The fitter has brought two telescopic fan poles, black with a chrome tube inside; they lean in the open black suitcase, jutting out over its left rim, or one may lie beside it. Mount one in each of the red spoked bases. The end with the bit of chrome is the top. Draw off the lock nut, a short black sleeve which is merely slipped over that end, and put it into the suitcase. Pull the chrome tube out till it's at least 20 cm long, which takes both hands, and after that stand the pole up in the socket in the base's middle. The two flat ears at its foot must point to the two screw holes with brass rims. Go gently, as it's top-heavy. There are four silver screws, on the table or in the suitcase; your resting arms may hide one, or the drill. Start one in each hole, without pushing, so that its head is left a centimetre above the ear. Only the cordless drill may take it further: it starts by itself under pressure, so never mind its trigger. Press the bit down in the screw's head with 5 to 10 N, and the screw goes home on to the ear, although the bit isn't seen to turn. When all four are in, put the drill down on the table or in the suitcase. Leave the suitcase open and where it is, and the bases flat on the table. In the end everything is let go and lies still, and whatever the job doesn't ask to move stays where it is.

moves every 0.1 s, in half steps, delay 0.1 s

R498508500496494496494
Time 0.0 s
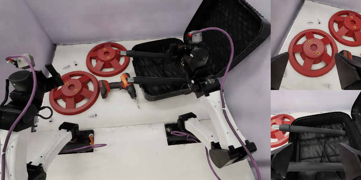C561 R545627378485512598599509514095 L406631340464536586591494541095

R494514500495486490494
R486532497487470477490
R478546497482454467494
R466564494475434454490
R457570489471418446494
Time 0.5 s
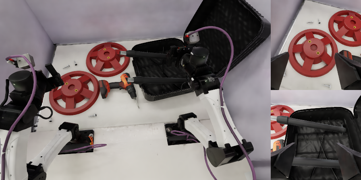C561 R544633379477521595597502523083 L406631340464536586591494541095

R449572483471406442490
R447574477471400440494
R449578473471398440491
R454578469471400442494
R458576468471400442500
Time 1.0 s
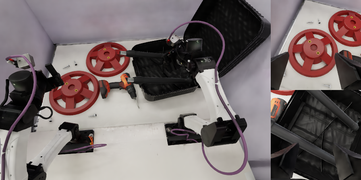C561 R536651380451555568572483567070 L406631340464536586591494541095

R458578466467400444500
R460580462467398444500
R464580462465400444500
R474572460467408448500
R484564463471418450500
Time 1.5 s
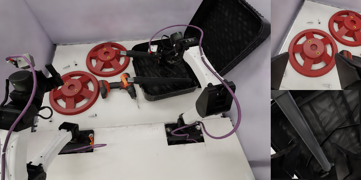C561 R528667377447581527525484595068 L406631340464536586591494541095

R496544468478436461500
R502530470484450469500
R505512474489468481500
R505500478493478488500
R505496480494486494500
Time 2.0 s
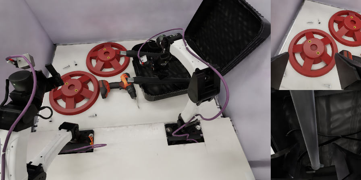C561 R526678373463593499486495599068 L406631340464536586591494541095

R501494482494490496500
R499496484494492498500
R499496484494494498500
R499496486494494498500
R499498490
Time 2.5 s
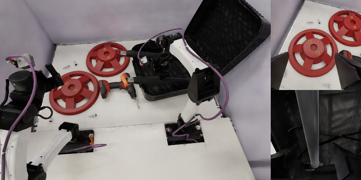C561 R526678371465594497482496598068 L406631340464536586591494541095

R498500494
hold
hold
hold
hold
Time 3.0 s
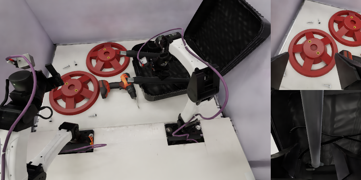C561 R526678370466594495481499598068 L406631340464536586591494541095

R496508500
R492518498
R482538493502502502500
R477558487
R480548491
R480538501506506504500
R482530507510508507500
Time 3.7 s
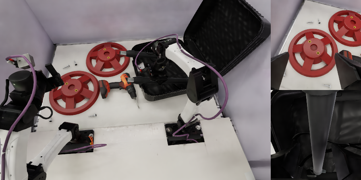C561 R523685367467594491478502598068 L406631340464536586591494541095

R482536503508508506500
R484530499506506506500
R484520503508506506500
R486514505508506506500
R488516503506506504500
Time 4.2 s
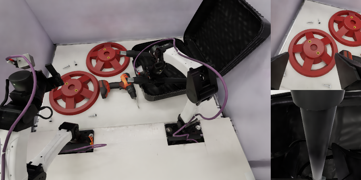C561 R521692367466594493479500598068 L406631340464536586591494541095

R488514501504506504500
R492512500504506504500
R492514500502504504500
R494516498
R494512498
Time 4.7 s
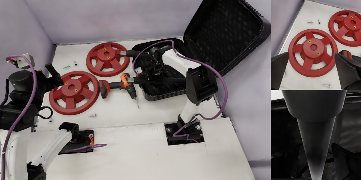C561 R520694368465594494480499598068 L406631340464536586591494541095

R494510498
R496508498500504502460
R496508498500506502460
R498508496500506502460
R498506496500504502465
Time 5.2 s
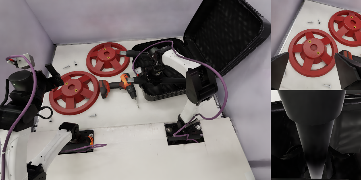C561 R519695368465593495480498598035 L406631340464536586591494541095

R498506496500502502465
R498506496500502502465
R498506496
R498506496
R498506496
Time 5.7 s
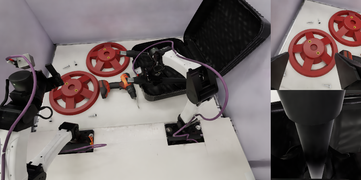C561 R519695368465593496481497598035 L406631340464536586591494541095

R498506496
R498506496
R498506496
R498506496
R498506496
R496500496500502504490
R496494496500504508490
R494476496503506516490
R492458496507508522490
R492428500514514537490
R490400501519518551490
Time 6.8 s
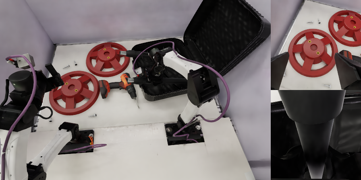C561 R519694367463593498481495598035 L406631340464536586591494541095

R491374512530528564490
R491362518540532572490
R495362522546536575490
R496362528548538577490
R498366534548542577490
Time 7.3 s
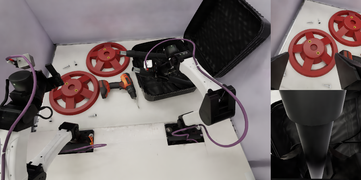C561 R523679367443580520501477597035 L406631340464536586591494541095

R500366538548544577490
R506370538548548577490
R510370539546550577490
R520372537544554575490
R528374538542556573490
